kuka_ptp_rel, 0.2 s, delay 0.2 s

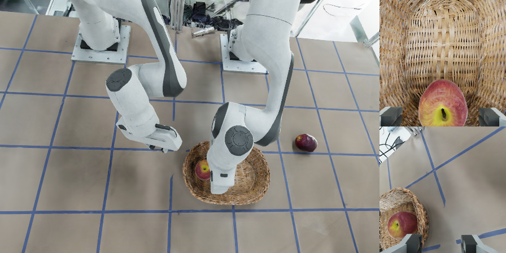R joints 37 30 -7 -114 46 167 57, 599 -53 170, 33 33 -89, -32 -84 -43, 38. L joints -29 41 11 -94 -11 135 -57, 646 143 123, 0 -1 -100, 100 -2 0, 76. Camera 809 -25 847, -40 11 -91, 0 99 12

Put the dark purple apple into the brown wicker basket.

R: GRIP(40.0)
L: PTP_REL {A1 2.03, A2 -2.05, A3 -0.02, A4 -3.99, A5 -0.11, A6 1.84, A7 3.87}
L: GRIP(78.0)
